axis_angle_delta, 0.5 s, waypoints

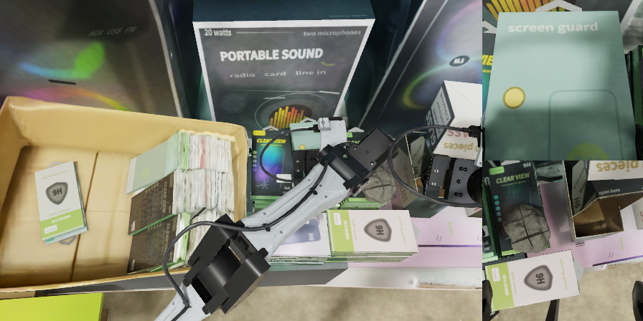R 271 -357 998, 48 -12 -87, -25 -97 0, 98. L 416 -175 836, 66 5 -75, 5 -100 -3, 96. Camera 48 23 1537, 47 -3 -88, -5 -100 0

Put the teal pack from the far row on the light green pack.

right position: 0.0 0.0 0.0; rotation: 0.45 0.49 0.75 0.2; gripper: 9.8
left position: -0.2 0.3 2.5; rotation: -0.85 -0.50 0.18 2.2; gripper: 8.3
